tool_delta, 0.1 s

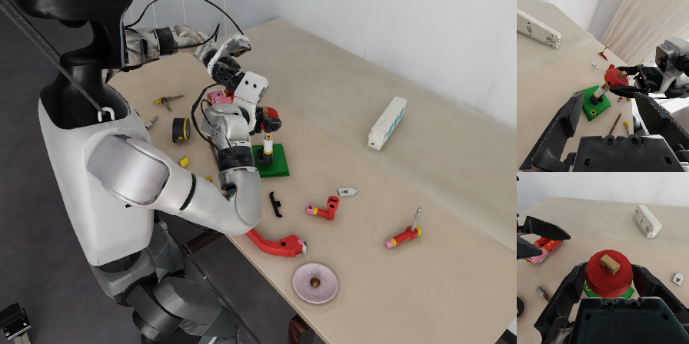R 17 499 703, 51 49 70, 80 1 -60, 62. L -25 477 776, 68 30 -67, -48 -52 -71, 72. Camera 624, 0 69 73, 100 0 0

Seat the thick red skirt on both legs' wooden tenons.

R496504505497500499487 L500500500500500500501
